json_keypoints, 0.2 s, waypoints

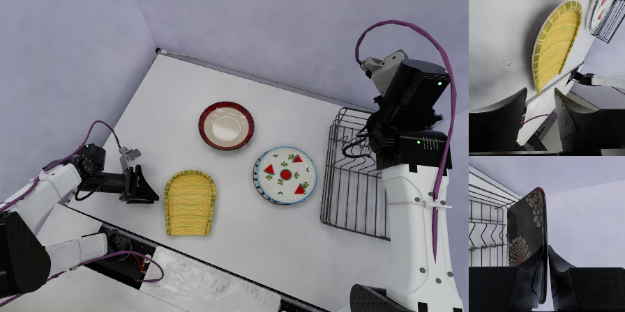R 537 -326 329, 77 -51 -37, 9 -49 87, 6. L 176 265 67, 31 -72 -62, 26 -56 79, 45. Camera 159 -21 748, 32 12 -94, 33 -94 -1
{"right": {"points": [444.1, -263.9, 373.4, 535.8, -319.1, 317.5, 538.2, -332.1, 340.4]}, "left": {"points": [138.8, 351.8, 140.7, 184.0, 246.5, 92.3, 167.0, 283.1, 41.0]}}

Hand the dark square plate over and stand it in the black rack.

{"right": {"points": [440.7, -265.5, 375.7, 531.5, -324.5, 323.0, 533.0, -334.3, 340.4]}, "left": {"points": [139.9, 351.6, 141.4, 184.3, 245.7, 93.4, 167.0, 282.3, 41.7]}}
